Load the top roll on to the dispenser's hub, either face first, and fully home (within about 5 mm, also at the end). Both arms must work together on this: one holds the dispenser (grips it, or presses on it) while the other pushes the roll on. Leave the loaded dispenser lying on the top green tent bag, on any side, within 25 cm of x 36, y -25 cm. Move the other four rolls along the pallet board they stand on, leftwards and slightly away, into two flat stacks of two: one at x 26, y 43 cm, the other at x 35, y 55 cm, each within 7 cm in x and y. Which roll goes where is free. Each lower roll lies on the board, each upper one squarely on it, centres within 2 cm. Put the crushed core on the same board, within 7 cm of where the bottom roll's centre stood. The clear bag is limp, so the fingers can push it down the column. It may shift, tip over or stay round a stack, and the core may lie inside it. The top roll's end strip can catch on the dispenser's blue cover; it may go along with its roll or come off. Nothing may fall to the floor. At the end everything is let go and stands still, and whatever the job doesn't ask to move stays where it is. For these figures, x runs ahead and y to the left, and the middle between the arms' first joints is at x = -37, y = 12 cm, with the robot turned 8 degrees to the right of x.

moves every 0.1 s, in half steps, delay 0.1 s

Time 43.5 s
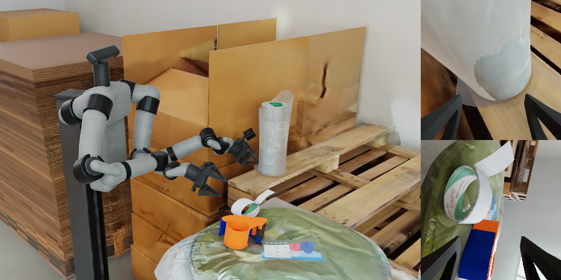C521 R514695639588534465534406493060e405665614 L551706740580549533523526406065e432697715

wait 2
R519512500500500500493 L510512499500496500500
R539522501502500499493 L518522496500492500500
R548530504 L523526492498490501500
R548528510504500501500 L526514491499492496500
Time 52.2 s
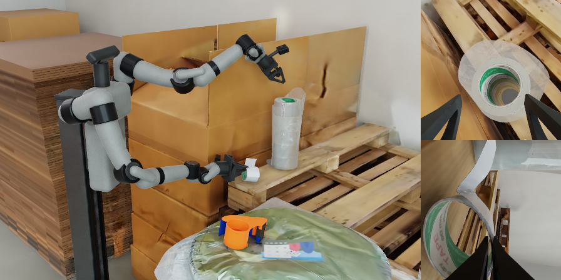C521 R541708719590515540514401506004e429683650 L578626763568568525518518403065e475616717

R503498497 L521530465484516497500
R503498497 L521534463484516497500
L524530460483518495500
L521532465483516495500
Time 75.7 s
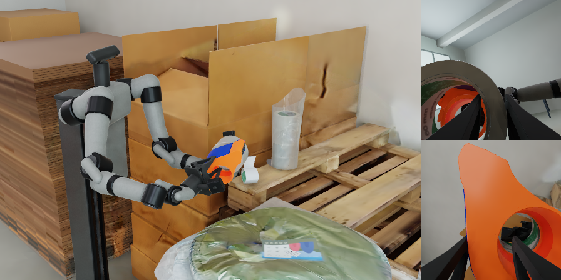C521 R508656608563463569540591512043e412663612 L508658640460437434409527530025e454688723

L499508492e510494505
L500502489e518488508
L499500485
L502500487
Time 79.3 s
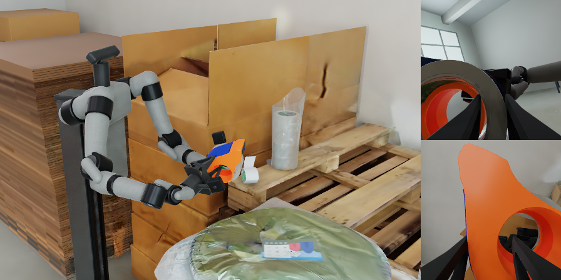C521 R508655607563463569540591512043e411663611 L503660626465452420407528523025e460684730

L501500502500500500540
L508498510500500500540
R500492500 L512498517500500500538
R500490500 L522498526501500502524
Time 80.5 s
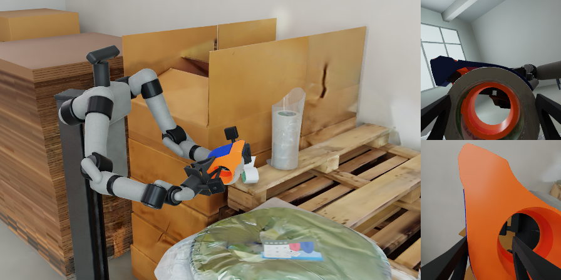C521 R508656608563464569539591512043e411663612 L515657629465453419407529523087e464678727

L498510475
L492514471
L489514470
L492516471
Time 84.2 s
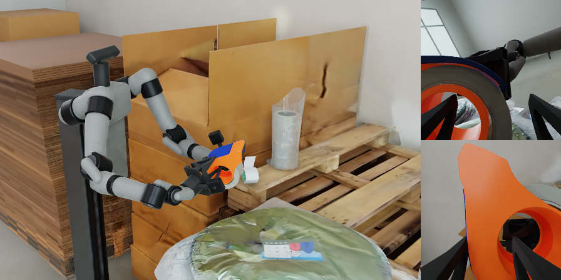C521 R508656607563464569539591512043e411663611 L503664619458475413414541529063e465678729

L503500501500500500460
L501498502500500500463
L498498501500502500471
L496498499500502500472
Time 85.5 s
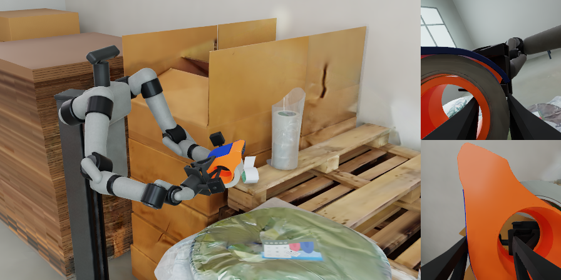C521 R508656607563463569540591512054e411663611 L503665619458475413414541530029e465678728

R498508501499500503505 L504496501
R498508501 L506496500
R498506501 L504496501
R498506501 L504496499
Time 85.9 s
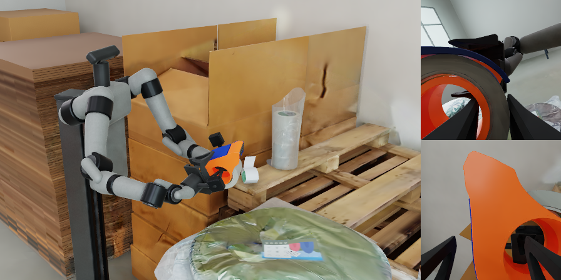C521 R508655607563463569541591512068e411663611 L502665619457476413414541531029e465678728

R498508494
R496506489
R497506486
R497500486e494464483
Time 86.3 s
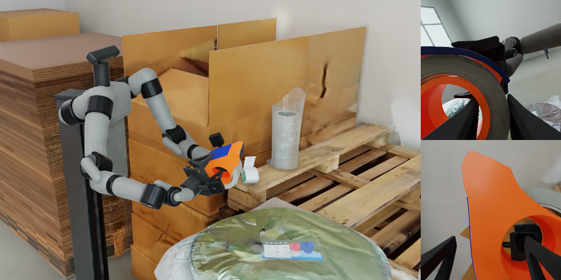C521 R508656606563463568540591513068e411662611 L503666619458476413414540531029e465678728

R497500486e493460481
R495498480
R496496478
R497502486
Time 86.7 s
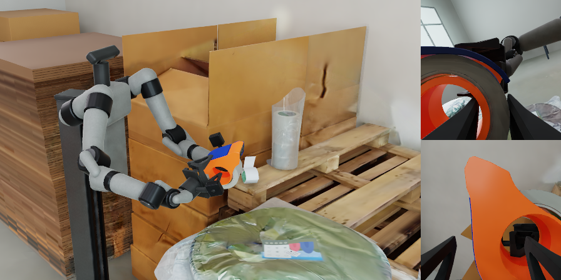C521 R507656604563463568540591513068e411657609 L503665619458475413414540530029e465678728

R498504488
R497502486e506470494
R498502484e508466493
R495496480
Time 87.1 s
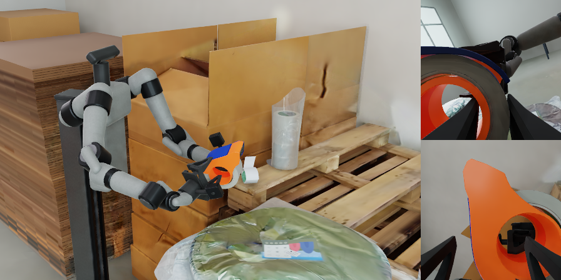C521 R507658601563463569539591513068e412653608 L503665619458475413414540530029e465678728

R498494488
hold
hold
hold
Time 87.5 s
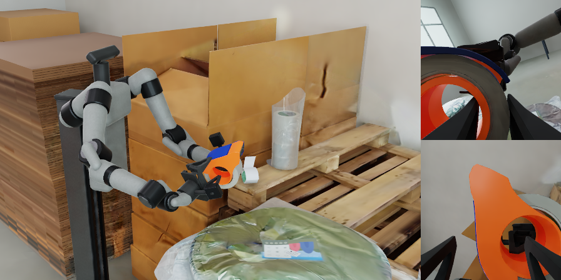C521 R507657600563463568540591512068e412650607 L503665619458475413414540530029e465678728

R497506480500506500500
R492510460500510500500
R487514445499516503500 L511520496515496495490
R485510440496518501500 L524538491531494491490
R480508437496518499500 L528552490541494490490
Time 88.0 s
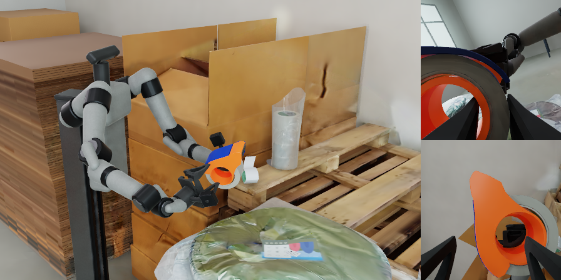C521 R505660592568464564540591509068e412650607 L505666618459480411413540531029e466677729

R478512438496518501500 L530552494541494490490
R482506449496516499500 L525552493540496488490
R483508457496514499500 L528550496541494490490
R489508474496508501500 L531550497542494492490
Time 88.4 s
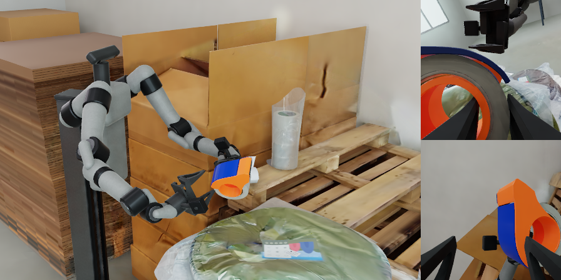C521 R502661582575465557541591502068e411648606 L510676616463507407414536537029e471670731

R494508489 L532548499541494490490
L528544501540494492490
L525540499540492492490
L524540502540492494490
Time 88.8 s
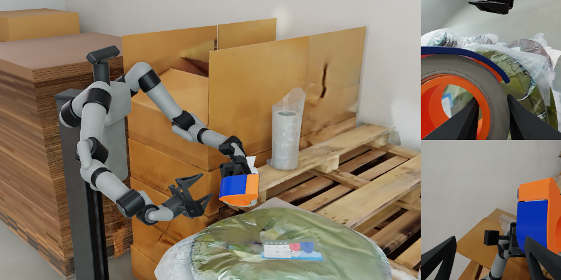C521 R501662580576467555540592500068e410649606 L516684616468533411414528542029e474663730

L524536502540492494490
L518532502540492494490e506468475
L511528502539492497490e503468471
L506526504538492499490
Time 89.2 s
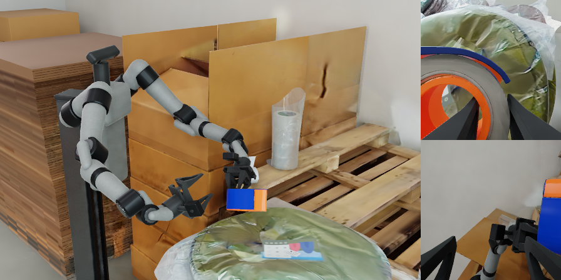C521 R501662580576467555540592500068e410649606 L521691616476557421411519541029e476655726

L506526506539492497490
L504526511537492497490
L500524513534492499490
L500520511525494499490
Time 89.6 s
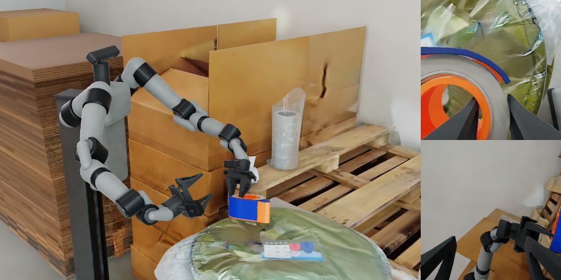C521 R501662580576467555540592500068e410649606 L522696617480574436408509539029e476648720

L500516511521494499490
L498516513521494499490
L497518516521494499490
L498516513519494500490
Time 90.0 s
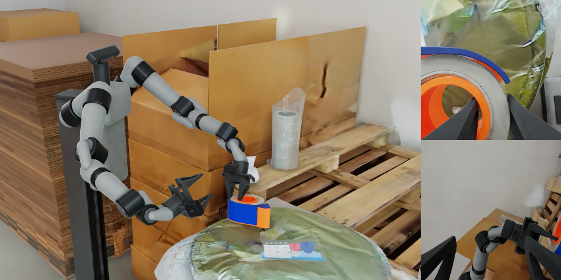C521 R501662580576467555540592500068e410649606 L521699618483582445407504535029e475644716

L501514515516496498490
L501510510510498499490
L503506509506500500490
L504506511
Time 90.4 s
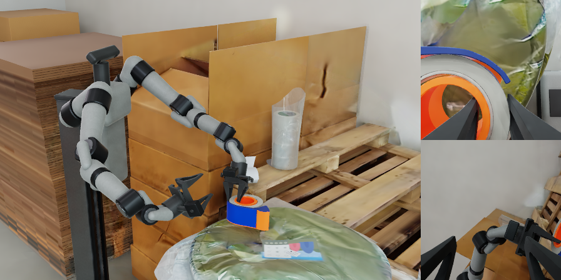C521 R501662580576467555540592500068e410649606 L521700619484585451406502534029e474642713

L505504509
L508504510
L508504510
L505502507
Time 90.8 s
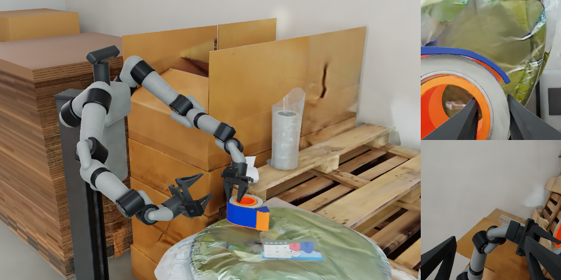C521 R501662580576467555540592500068e410649606 L521701620484586452406501534029e474642713

L502502506
L501502504
hold
hold
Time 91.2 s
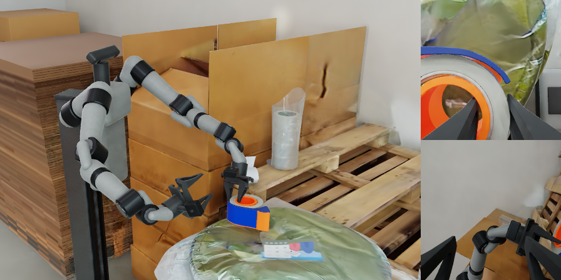C521 R501662580576467555540592500068e410649606 L521701620484586452406501533029e474642713

L500506500
L500512500
L501518502
L497520499
L497518497
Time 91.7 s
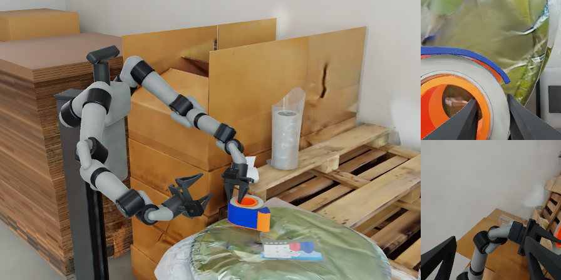C521 R501662580576467555540592500068e410649606 L522702621484587453406501533029e474642713

L496516495
L496514495
L496516495
L499516496
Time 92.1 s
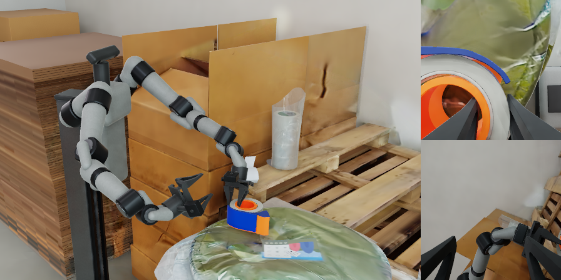C521 R501662580576467555540592500068e410649606 L521705621483587453406500534029e474643712

L498516494
L499520496
L500500500
L500500500
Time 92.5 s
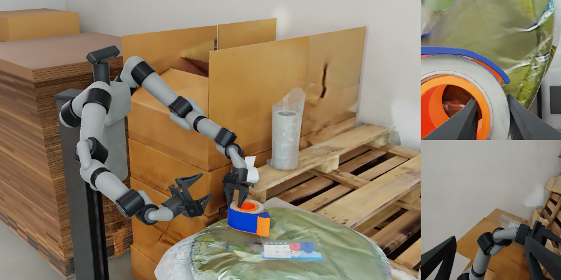C521 R501662580576467555540592500068e410649606 L522706620484587453406501534029e474644712

L497502499
hold
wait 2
L497502499500500500518
L497502499500500500518
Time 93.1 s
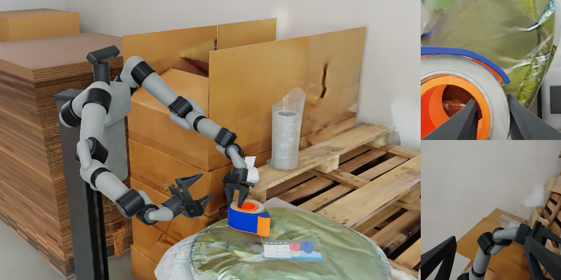C521 R501662580576467555540592500068e410649606 L522706620484587453406501534029e474643712

L498502501500500500516
L496504499
L498506501
L497504499
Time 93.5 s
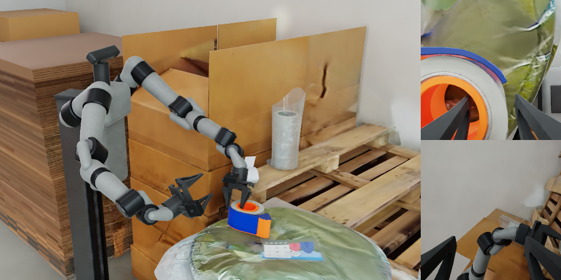C521 R501662580576467555540592500068e410649606 L522706620485587453406502534044e474643712

hold
L498490501
L498480501
L497452497
L501434502
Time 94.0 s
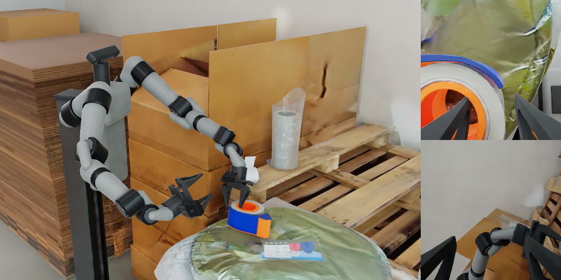C521 R501662580576467555540592500068e410649606 L521703619485587453406503534044e474642712

L530420506497486503500
L558418509496470506500
L573418514494460508500
L569424516496462506500
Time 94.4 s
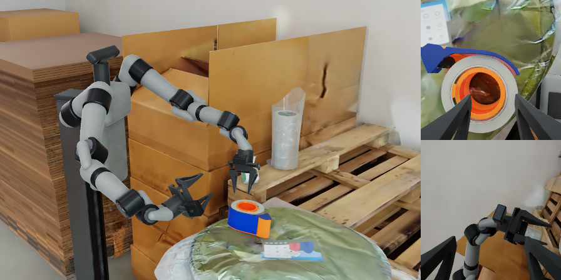C521 R501662580576467555540592500068e410649606 L530688622490585448402501520044e475635712

L562424512496464501500
L563424516497464499500
L554430521498464501500
L543436525497464503500
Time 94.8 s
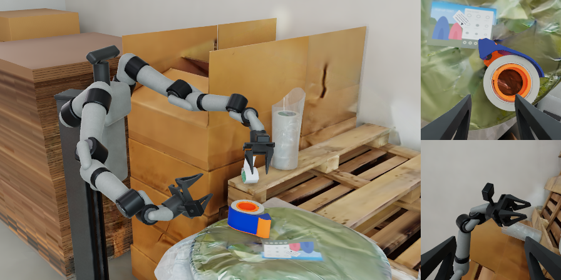C521 R501662580576467555540592500068e410649606 L545672626503582443400498492044e472626706

L535438526495466504500
L539436533495464504500
L540434541496462501500
L536436542496464501500
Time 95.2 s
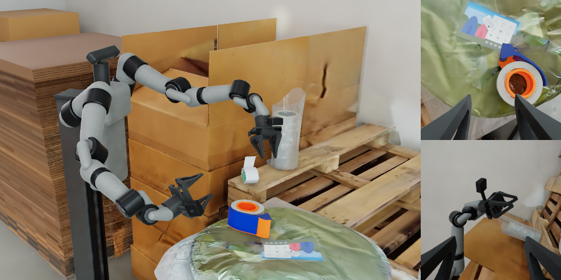C521 R501662580576467555540592500068e410649606 L552661632514580441406491466044e471622704

L535440549494464502500
L537442557492462503500
L535450562491466503500
L531458563489468506500
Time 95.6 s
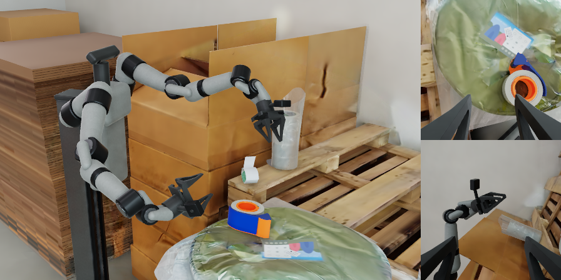C521 R501662580576467555540592500068e410649606 L558648641527577442418487445044e471620705

L524482549492476507500e503508501
L523488551492478507500e502508499
L526476561494474502500e503512501
L519474546492478503500
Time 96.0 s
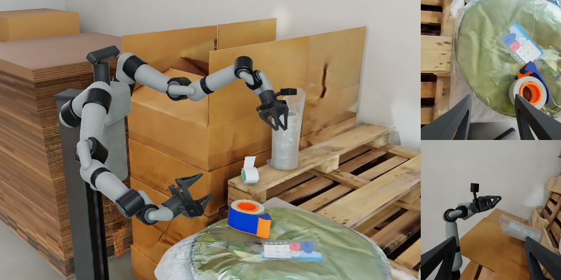C521 R501662580576467555540592500068e410649606 L564643653535574442430479432044e472622707

L521484554491478505500
L523486566492474507500
L526482567492474503500
L527484569492474503500
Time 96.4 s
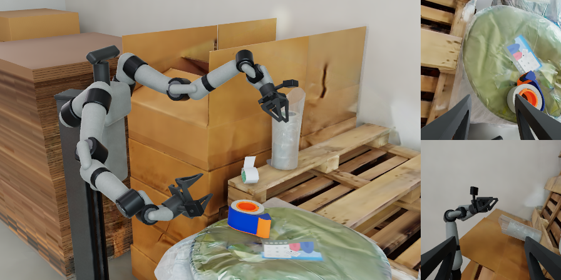C521 R501662580576467555540592500068e410649606 L567638663541570441443469424044e473622707

L529486575493472505500e499486503
L526494572494474506500e496478501
L519490565497476503500
L520488569496472501500
